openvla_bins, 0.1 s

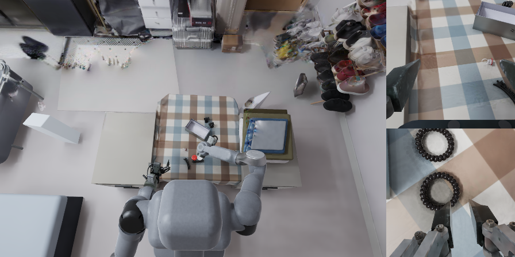R 154 157 1535, 26 8 96, 86 44 -27, 23. L -210 208 1303, 16 -58 80, 98 18 -7, 88. Camera 1528, 1 -34 -94

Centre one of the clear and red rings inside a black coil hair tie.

121 132 121 126 124 127 105 128 128 128 128 128 128 255
